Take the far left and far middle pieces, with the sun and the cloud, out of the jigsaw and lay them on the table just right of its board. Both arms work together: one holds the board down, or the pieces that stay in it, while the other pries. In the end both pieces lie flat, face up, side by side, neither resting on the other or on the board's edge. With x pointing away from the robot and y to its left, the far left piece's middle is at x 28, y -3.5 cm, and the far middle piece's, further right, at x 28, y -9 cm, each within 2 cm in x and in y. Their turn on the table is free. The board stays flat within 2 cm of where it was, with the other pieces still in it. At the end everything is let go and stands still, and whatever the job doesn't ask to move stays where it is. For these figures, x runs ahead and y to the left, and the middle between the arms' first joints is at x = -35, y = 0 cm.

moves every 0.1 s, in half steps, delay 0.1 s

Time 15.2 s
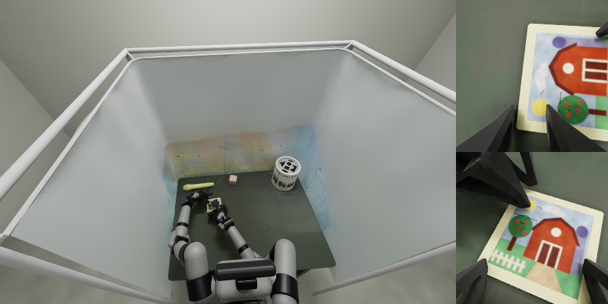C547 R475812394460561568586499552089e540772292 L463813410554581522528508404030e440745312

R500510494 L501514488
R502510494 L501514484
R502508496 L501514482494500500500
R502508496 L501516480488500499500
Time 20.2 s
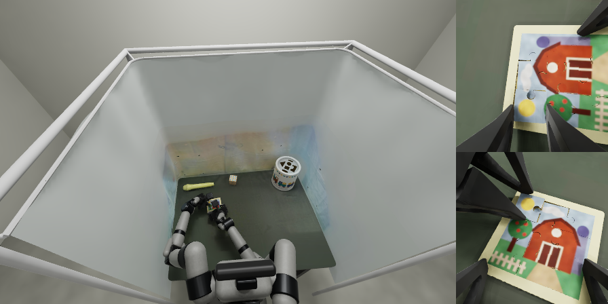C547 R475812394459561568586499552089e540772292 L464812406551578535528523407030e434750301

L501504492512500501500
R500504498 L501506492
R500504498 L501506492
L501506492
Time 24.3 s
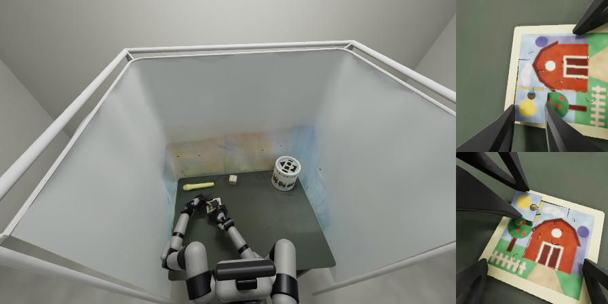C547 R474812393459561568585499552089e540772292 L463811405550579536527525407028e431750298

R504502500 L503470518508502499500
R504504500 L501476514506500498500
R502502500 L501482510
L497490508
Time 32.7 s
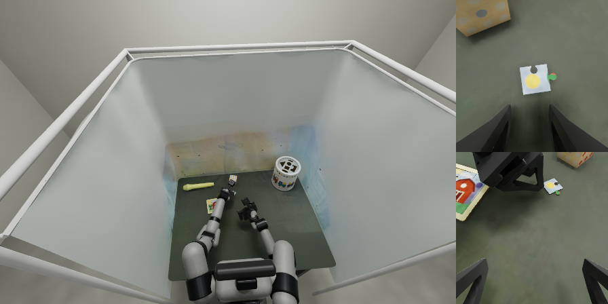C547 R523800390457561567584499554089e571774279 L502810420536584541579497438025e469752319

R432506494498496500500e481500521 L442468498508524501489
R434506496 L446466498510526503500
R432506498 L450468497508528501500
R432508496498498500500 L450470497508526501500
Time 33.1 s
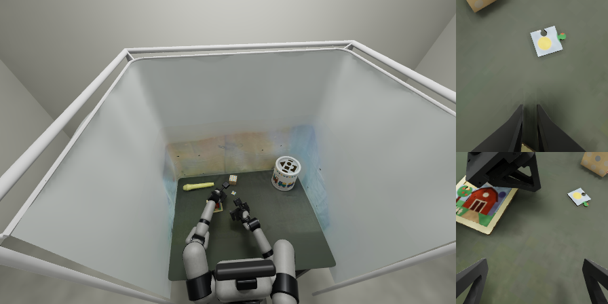C547 R508800389456561566583500556089e566775282 L492810416543583534566496425012e456752315

R436508500498496498500 L446472496508526501500
R436510504 L450472495508528501500
R432506504500498500500 L450472497508526501500
R433512508500498500500 L450474497508526501500
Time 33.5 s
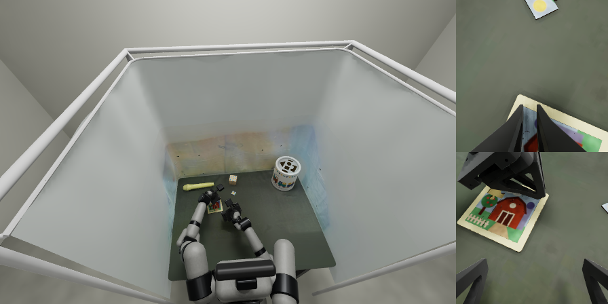C547 R494802388455561564582500558089e558775286 L481810412549583526552496415012e447749312

R433516512500496500500 L450476497508526501500
R437514510 L448478499506524500500
R461504507 L464478504506516500500
R473510512 L473480508508508501500
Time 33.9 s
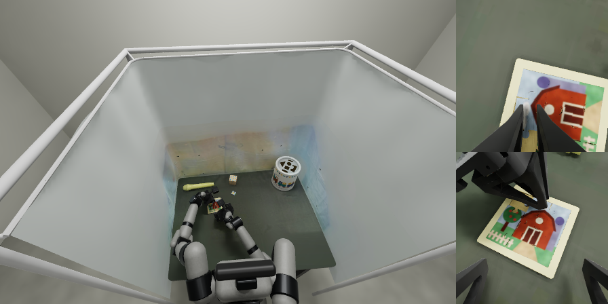C547 R483804390453561563580501559089e551774290 L472811408552583519539496408012e441747311

R477516517500498498500 L479482509508506499500
R475518514 L480484507506506498500
R479512513 L476490504504504500500
R483510509 L484486507506504500500
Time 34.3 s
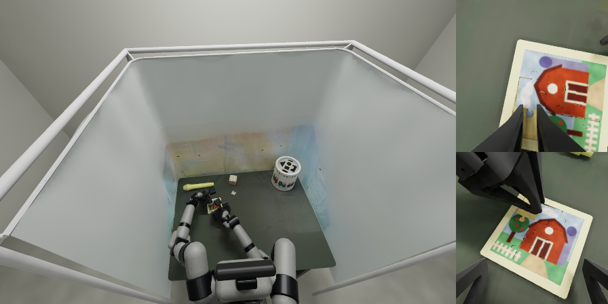C547 R478807393453561563580500560089e548773293 L468812407553583518536497407012e439747310

R489510507 L489480511508504501500
R491508507 L491480511508504501500
R491508507 L491480511506502498500
R493508508 L491480511506502498500
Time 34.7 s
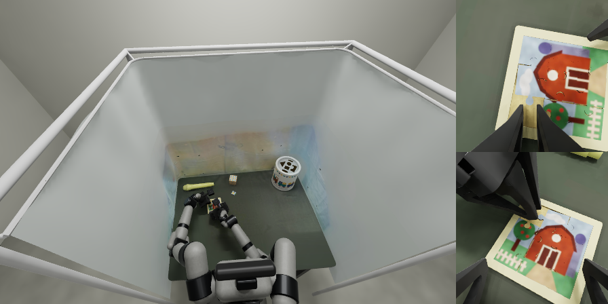C547 R475808394452561563580500560089e546772294 L466813406553583518535497406012e438747309

R494510506 L491482511506502500500
R496508506 L493480512506504500500
R500506504 L497478514506504500500
R502504504 L497478514506502500500
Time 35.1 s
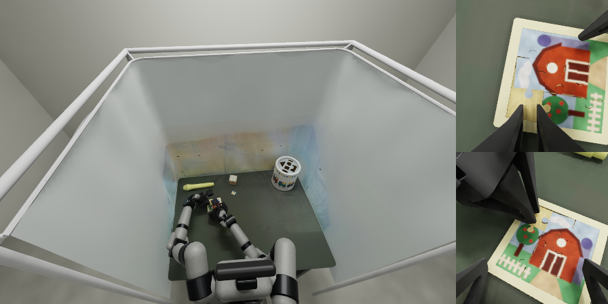C547 R474809394452561563580500561089e544772295 L464813405554583517534497406012e438747309

R504504504 L499478516506502500500
R504504502 L499478516506502500500
R504504502 L499478516506502500500
R504504502 L501478516506500500500
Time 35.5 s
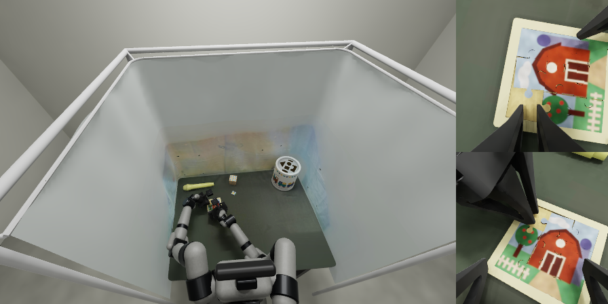C547 R474809394452561563580500560089e544771295 L464813405554583517534497406012e438746309

R502504500 L501480512
L501484510
L499490508
L500494504
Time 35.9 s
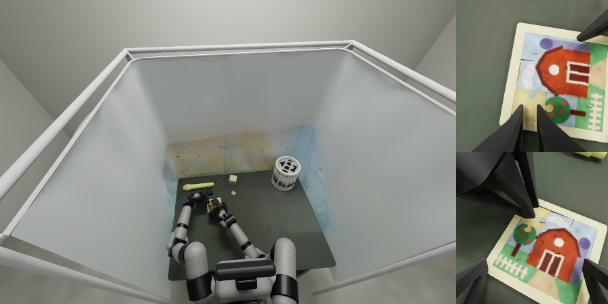C547 R474809394453562563580500560089e544771295 L464811407553583518534499406012e438746309

hold
hold
hold
hold
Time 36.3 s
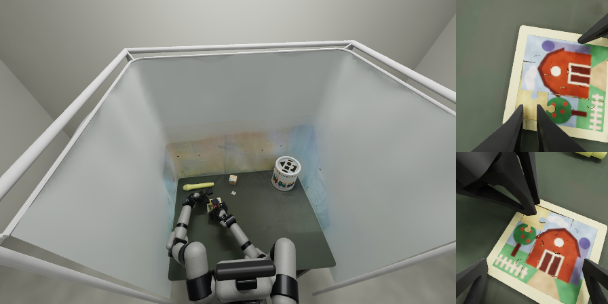C547 R474809395453562563580500560089e544771295 L464811407554582519534499406012e437746309

hold
R504508500500498500500 L504506498
R506516500 L508510499
R506516500 L510510497
R500512498 L508512497
R500512498 L508514497
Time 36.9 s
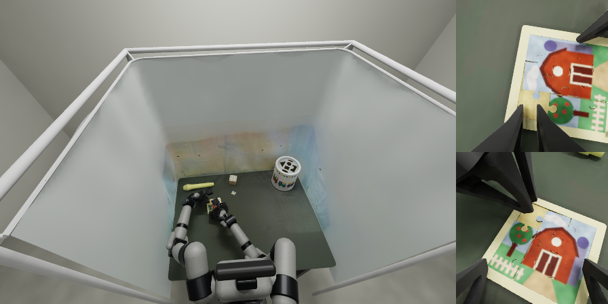C547 R475811395453561564580500560089e544771295 L464811407553582520535500406012e438746309

R500510498 L508510499
R500508496 L506510496
R499508492 L506510498
R499510492 L506512498
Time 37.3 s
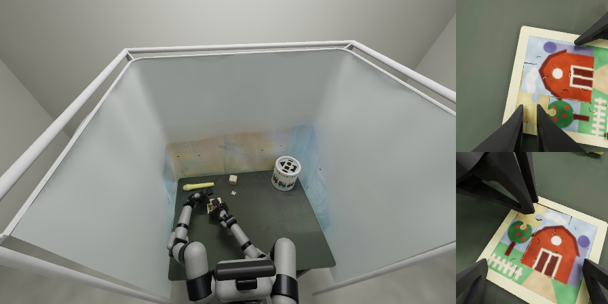C547 R475812396453561564580499560089e545772295 L465812407554582520535500406012e438746309

R501510490 L508512497
R499512488 L508510499
R499510490 L506510498
R501510490 L506510496
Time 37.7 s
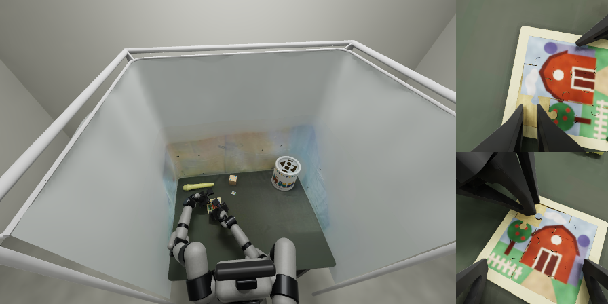C547 R475812395452560564580499560089e545772295 L465813407554582520535499406012e439747310

R501510490 L504506496
R501510490 L504506498
R501510490 L504508496
R501510490 L504506496
R501508492 L504504498
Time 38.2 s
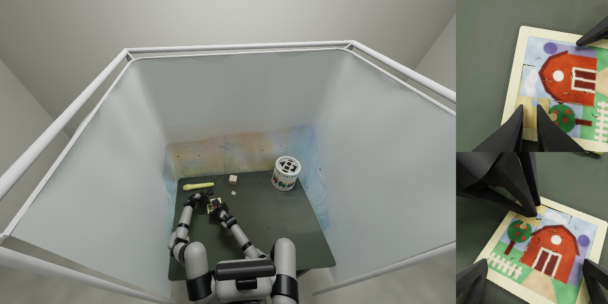C547 R475812395452560564580499560089e545772295 L466814407554582519535499406012e439747310

R500508494
R500508494
R498506494
R500506494
R500506496
R500506496
R498506496
R500506496
R500506498
R498506496
R500504498
R500504498
R500506498
R500504498
R500504498
R500504498
R500504498 L504502496
R500504498 L508502495
R500504498 L512502495
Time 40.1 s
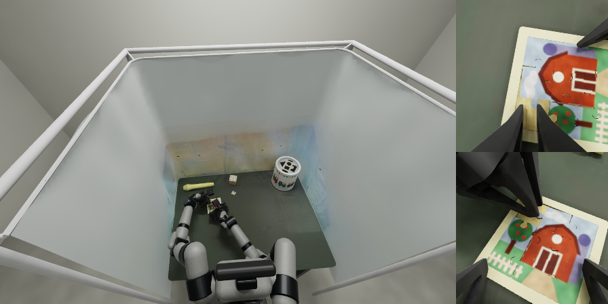C547 R475812395452560564580499560089e545772295 L466814407553582519534500406013e439747310

R500504498 L514504495
R500504498 L512502499
R500504498 L510502499
R500504498 L508502499
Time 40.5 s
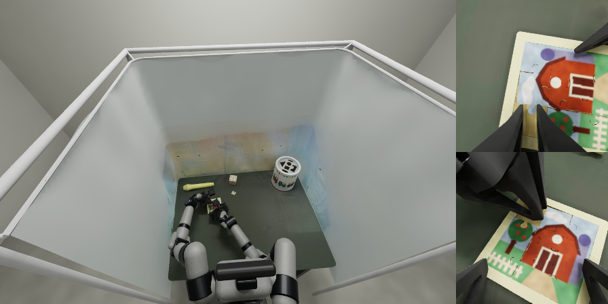C547 R475812395452560564580499560089e545772295 L468814407553582519534500406013e439747310

R500504498 L506502496
R500504498 L504502496
R500504498 L504502498
R500504498 L502502498
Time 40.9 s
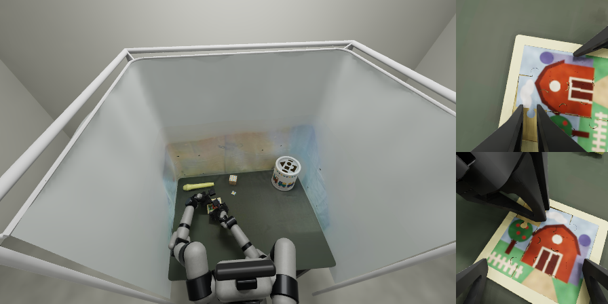C547 R475812395452560564580499560089e545772295 L468814407553582519534500406013e440747310

R500504498
R500504498
R500504498
R500504498
R500504498
R500504498
R500504498
R500504498 L500500498
R500504498 L500500496
R500504498 L500502496500498500488
R500504498 L496502498500498500488
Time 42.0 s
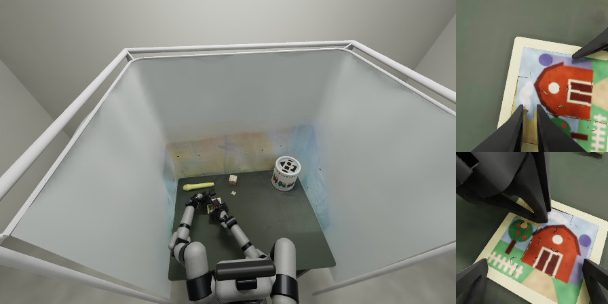C547 R475812395452560564580499560089e545772295 L469814407553582520535500406005e440748309

R500504498 L494502498
R500504498 L494502498
R500504498 L494502498
R500504498 L496496502
R500504498 L494490506
R500504498 L494484506
R500504498 L492478505
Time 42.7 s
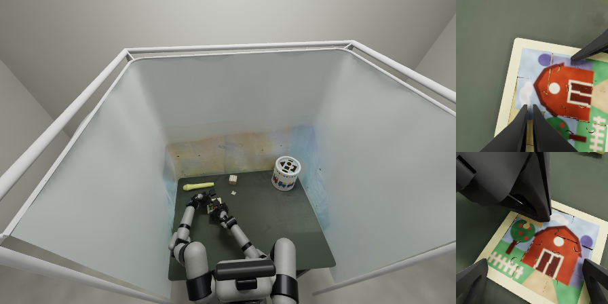C547 R475812395452560564580499560089e545772295 L469814407554582520535499406005e439748309

R500504498 L494464506
R502504500 L493452508
R504504500 L497462510
R504504500 L495476510
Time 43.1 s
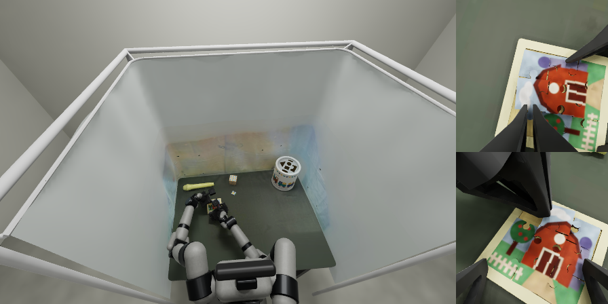C547 R475812395452560564579499561089e545772295 L469810406554582519535498406005e438747308

R504504500 L495480512
R504504500 L493480512
R502504500 L495480512
R504504500 L495480514
R504504500 L495484512
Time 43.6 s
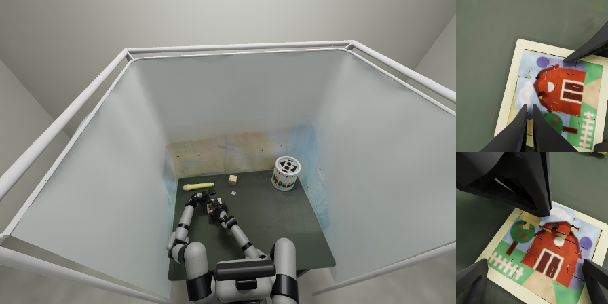C547 R475812395452560564579500561089e545772295 L469810406553582519535498406005e437747308

R502504500 L497486508
R502504500 L498492506
R502504500 L498496504
R504504500
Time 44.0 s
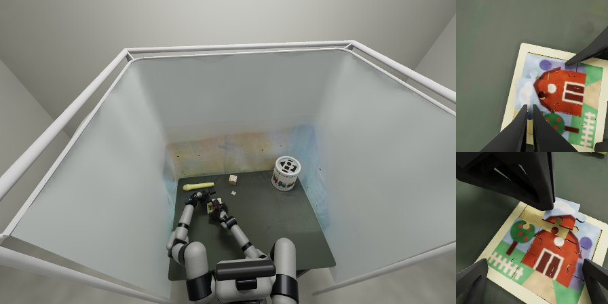C547 R475812395452560564579500561089e545772295 L469808407553582519535499406005e437746309

R504504500
R502504500
R502504500
R504498504 L498496500
R503492508 L498494500
R501486512 L523488514
R501480516 L546478529
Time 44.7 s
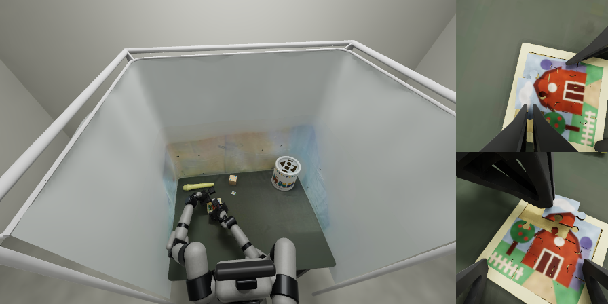C547 R475812394452561563579500561089e545772295 L468807408553582520536499407005e439746310

R501468518 L568480533502498500496
R501456518 L574492527502496500496
R501442520 L565502520500486500496
R499432522508500505500 L559506516498478502496
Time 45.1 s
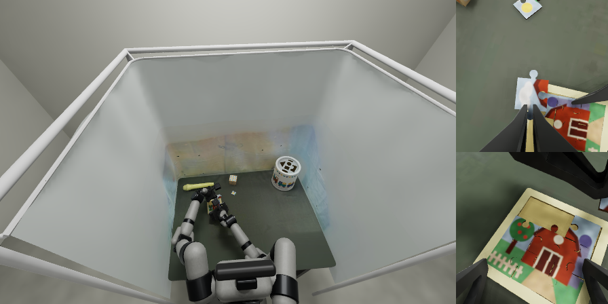C547 R476812394454565561579500561089e546772295 L481804414553582523541499409005e444746314

R521430515508500507500 L553504514500480502496
R549438511508500505500 L555502512502484500496
R559452510508500503500 L544504509502484500496
R565464510508502503500 L542506509500484502496
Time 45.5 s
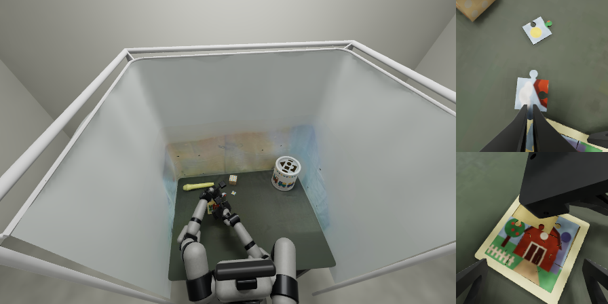C547 R484805393453564561579500562089e551772294 L489804417549582530554499416005e451748316

R564464508508502505500 L546506509500484502496
R562468508506502504500 L546504509502486500496
R562468508506500504500 L542508507500486500496
R564466508508500505500 L540514505498484502496
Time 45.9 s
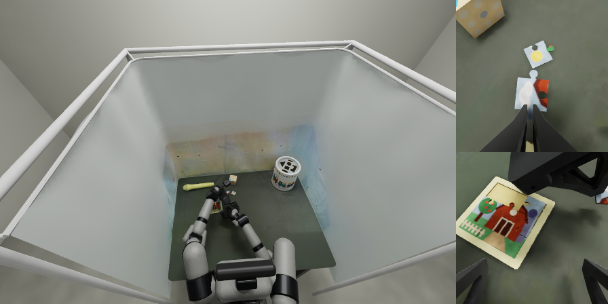C547 R497804392452564561579501561089e560773290 L497804419545582536563499422005e458750317

R561468510508500503500 L540510507500484502496
R560470508508500503500 L542506509500484500496
R562468508508500505500 L540510509500482500496
R559468512508500503500 L536510506500482502496
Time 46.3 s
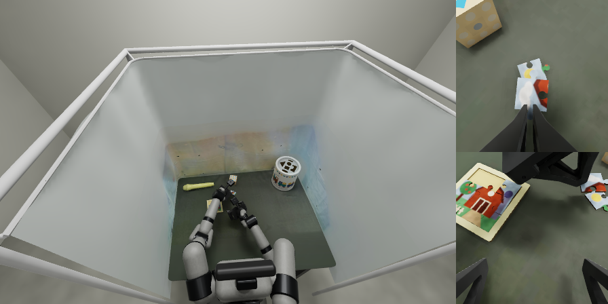C547 R511804391453564561579500561089e569773286 L504805421540582541571500430005e466751319

R557468510508500503500 L540512505500484502496
R559464510510500505500 L540512509500482500496
R559466512510500505500 L538510506498484500496
R553470510508498505500 L538512506498484500496
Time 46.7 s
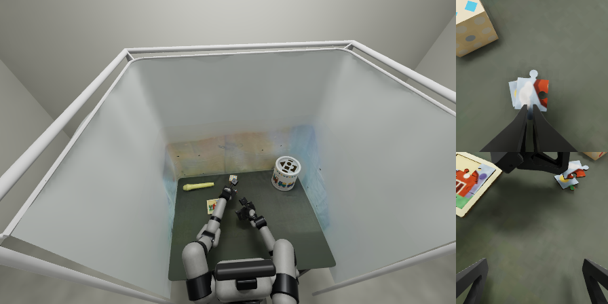C547 R525804390454565561580500560089e576772282 L511807423535582545579499439005e475750320

R547466511510498505500e539488491 L534510508500484502496
R545466513510500503500e537486492 L532510504500486502496
R531468512510498501500 L528508504500490500496
R511466515510498503500 L524512506502492500496
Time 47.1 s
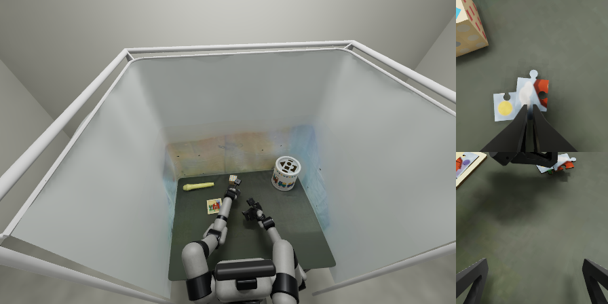C547 R536805390454565560580500561089e582770279 L517809424531583547585499447005e482748321

R493466514510498505500 L520516505502494502496
R487464515510498505500 L520516503500494500496
R489464515510500505500 L518512503
R489464517510500505500 L514504507502496502496
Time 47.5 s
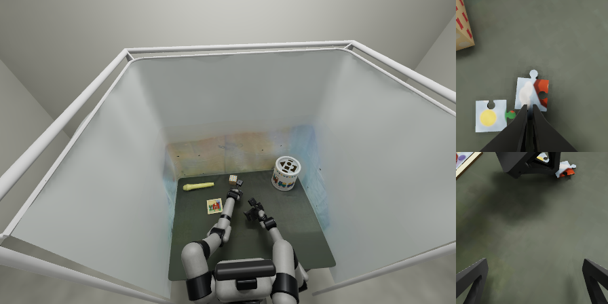C547 R537805389453565560579501561089e583770279 L520813424529583548587498451005e487746323

R489464517510500503500 L512502505
R495474514508500501500 L510502505
R497482510 L504506504
R497488508 L500508502
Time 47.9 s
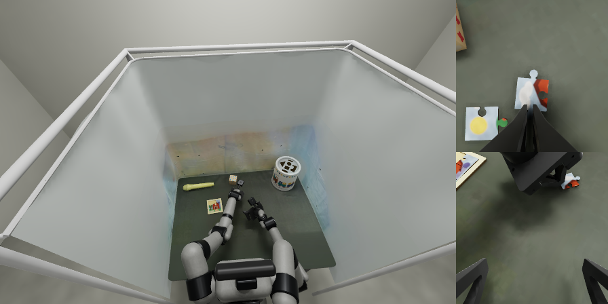C547 R536802390452563561579500561089e584770279 L522814425528583548587498452005e489744324

R498492504e510494507 L500508502
R500496502e512494505 L498508500
L498506498
L498506498
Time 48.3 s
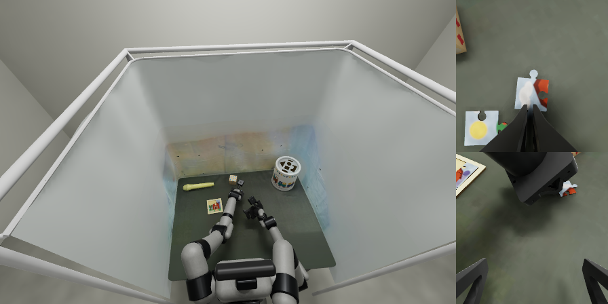C547 R535800391452561563579499561089e584770280 L522814425529582549587499451005e489743325

L498506498
L498506498
L498506498
L498504498
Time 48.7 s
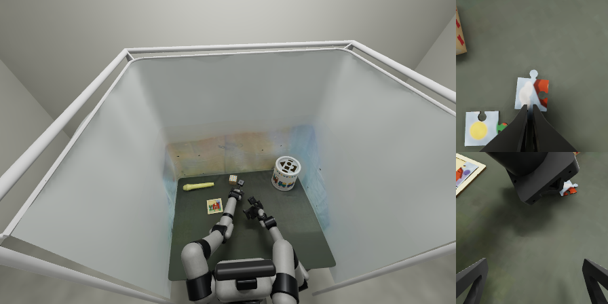C547 R535801391452562563579499561089e584769280 L522814426528582549587499451005e489742325

L498504496
L500502496
L500504498
L498502498
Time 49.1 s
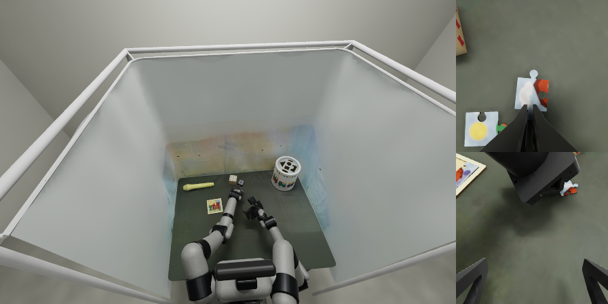C547 R535800391452562563579499561089e584769280 L522814426528582550587500451005e489743325

hold
hold
hold
hold
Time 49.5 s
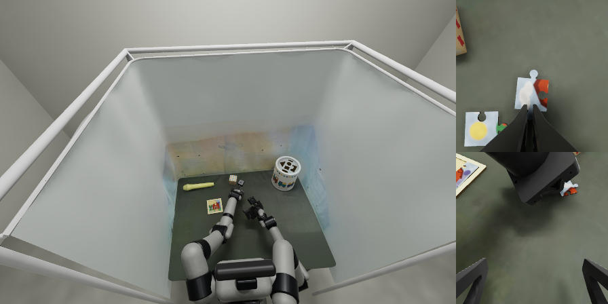C547 R535800391452562563579499561089e584769280 L522814425528582550587500451005e489743325

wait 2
L498502500500498500514
L498502500500500500511
L500502498500500500508
L504502498
L504502498
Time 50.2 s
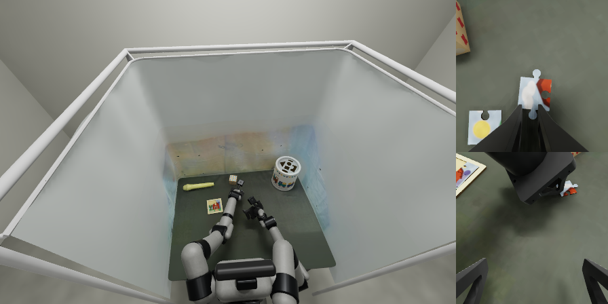C547 R535800391452562563579499561089e584769280 L522814426527582550588500452015e489743325

L504502498
L504494498
L504486498
L502474500
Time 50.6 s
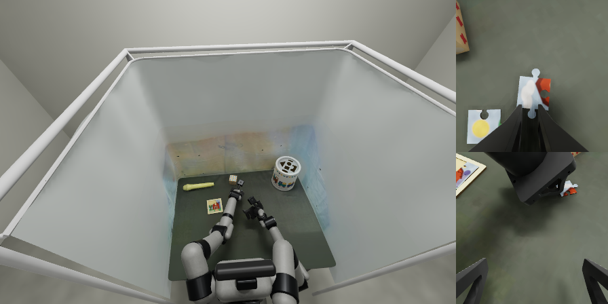C547 R535800391452562563579499561089e584769280 L522814424527583549588500452015e489744324

L500464506
L482434499
L467408486
L449424477506500500500
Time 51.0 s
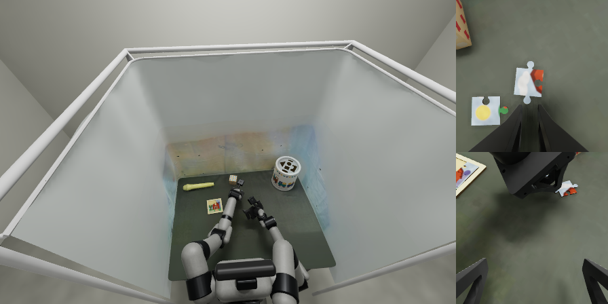C547 R535800391452562563579499561089e584769280 L520804421528583548587499451015e485750320

L444456470
L450476467
L471480482
L479474491
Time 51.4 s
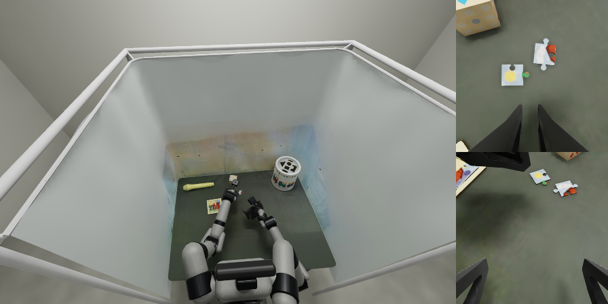C547 R535800391452562563579499561089e584769280 L509800415526584548588500453015e476757314

L485470489
L481472491506500498500
L483482491
L488482493
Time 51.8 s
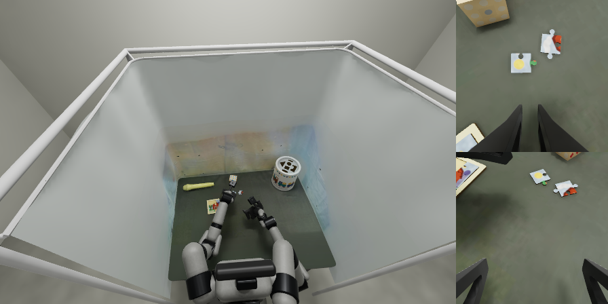C547 R535800391452562563579499561089e584769280 L506798411527583548588499453015e472759311

L492478495
L494476498
L494478498
L494480498
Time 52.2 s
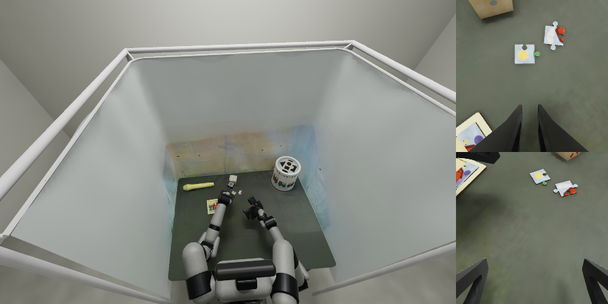C547 R535800391452562563579499561089e584769280 L503797409527583548588499453015e470761309

L496480500
L500482502
L504480506
L508480507
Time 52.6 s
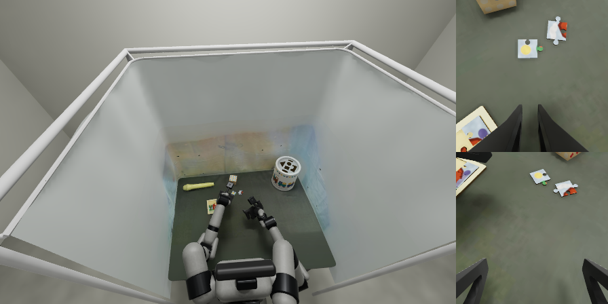C547 R535800391452562563579499561089e584769280 L502797408527583548588499453015e469761308

L507480509
L507480509
L507480509
L506484506
L502488506
